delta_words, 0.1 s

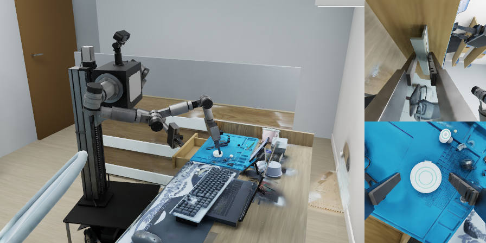R 201 767 1645, 27 96 4, 14 0 -99, 73. L 6 862 1892, 50 21 -84, 11 -98 -17, 16. Base. Camera 809, 0 34 94, 100 0 0

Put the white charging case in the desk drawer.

R right 1 down 10 away 1 tipaway 0 open 1 L tipaway 0 close 16 B500500500
